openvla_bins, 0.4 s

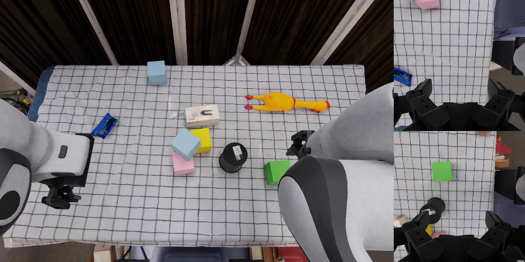R 223 97 528, -2 38 93, -2 93 -38, 85. L -271 108 532, -1 41 91, -1 91 -41, 85. Camera 838, 1 -37 -93

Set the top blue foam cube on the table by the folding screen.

128 128 128 128 128 128 255 159 115 148 129 136 147 255
